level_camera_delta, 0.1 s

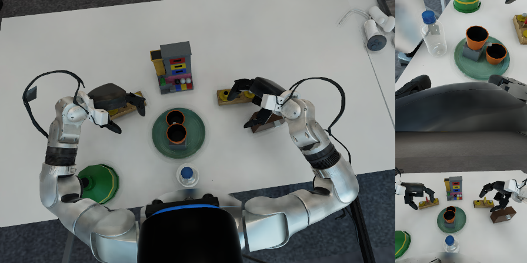R 106 544 220, -70 62 -35, -45 0 89, 72, tips -29 40 122, -28 126 123, -53 48 55. L -183 574 200, 39 79 -48, 78 0 63, 63, tips 30 44 122, 33 124 119, 58 47 55. Camera 725, 0 96 29, 100 0 0

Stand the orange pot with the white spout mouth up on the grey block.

done
